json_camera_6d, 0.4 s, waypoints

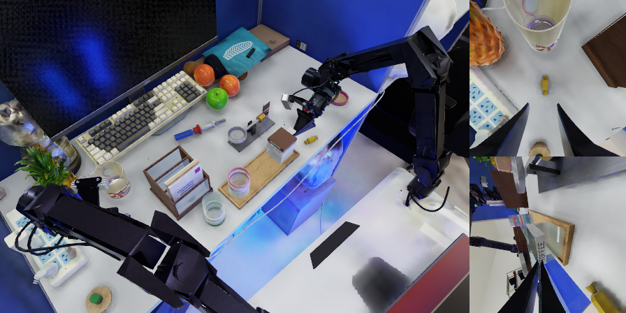R 183 -72 895, -63 78 4, 35 23 91, 0. L -324 166 717, -4 25 97, 99 -12 7, 42. Camera 766, 0 -56 -83
{"right": {"position": [0.183, -0.072, 0.895], "rotation": [-0.699, -0.581, 0.416, 0.346, 0.234, 0.909], "gripper": 0.000}, "left": {"position": [-0.324, 0.166, 0.717], "rotation": [-0.129, -0.962, 0.242, 0.991, -0.115, 0.072], "gripper": 0.042}}

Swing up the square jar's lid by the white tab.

{"right": {"position": [0.174, -0.075, 0.880], "rotation": [-0.694, -0.595, 0.406, 0.318, 0.252, 0.914], "gripper": 0.000}, "left": {"position": [-0.324, 0.165, 0.717], "rotation": [-0.129, -0.962, 0.242, 0.991, -0.114, 0.072], "gripper": 0.042}}
